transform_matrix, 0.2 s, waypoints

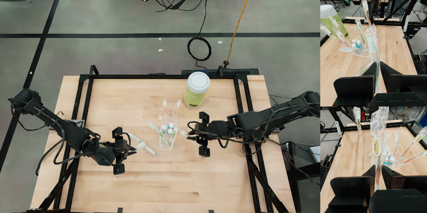R -48 -118 193, 6 76 -65, 100 -7 0, 11. L -115 119 193, 11 -75 -65, -99 -15 0, 7. Camera -294 -10 1035, 42 2 -91, 2 -100 -2
right matrix: 0.043 0.998 0.056 -0.048 0.649 -0.070 0.758 -0.118 0.760 0.004 -0.650 0.193; gripper: 0.011
left matrix: 0.095 -0.989 0.112 -0.115 -0.646 -0.147 -0.749 0.119 0.757 -0.002 -0.653 0.193; gripper: 0.007

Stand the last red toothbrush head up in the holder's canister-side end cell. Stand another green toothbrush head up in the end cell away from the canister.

right matrix: 0.056 0.996 0.069 -0.027 0.566 -0.089 0.820 -0.108 0.823 -0.007 -0.569 0.201; gripper: 0.000
left matrix: 0.093 -0.989 0.113 -0.115 -0.646 -0.147 -0.749 0.119 0.758 -0.003 -0.653 0.193; gripper: 0.000
